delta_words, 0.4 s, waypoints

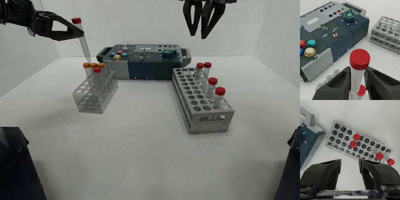R 125 102 431, 0 100 -1, 49 -1 -87, 33. L -186 91 412, 72 41 56, 61 1 -80, 15. Camera 313, -1 60 80, 100 2 0

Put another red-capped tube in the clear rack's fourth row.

R right 19 down 40 near 3 tipnear 1 cw 2 open 1 L left 1 down 28 near 3 tipnear 1 tipright 1 close 15
